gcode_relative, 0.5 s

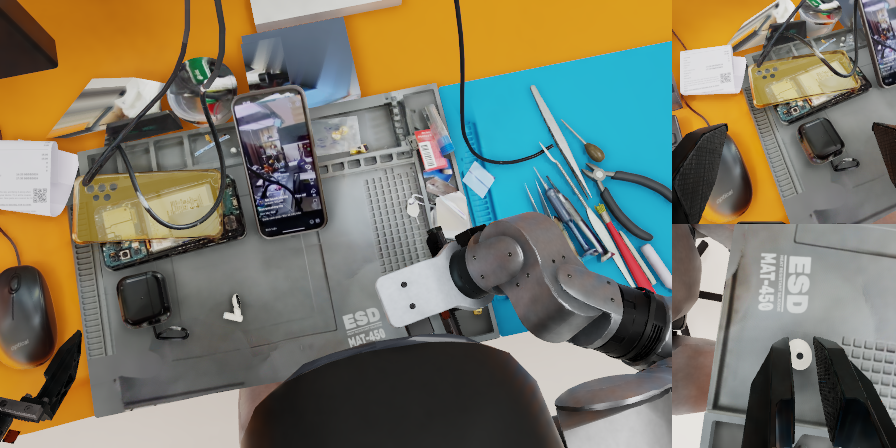R 121 -59 39, -10 53 -84, 99 15 -2, 13. L 162 273 173, 74 -33 -59, -38 -92 4, 82. Camera 104 18 698, 17 -4 -98, -21 -98 0

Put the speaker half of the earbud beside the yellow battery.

T1 G91 G1 X-5.8 Y-24.5 Z-0.1 A-0.1 B0.0 C0.1 S8.4
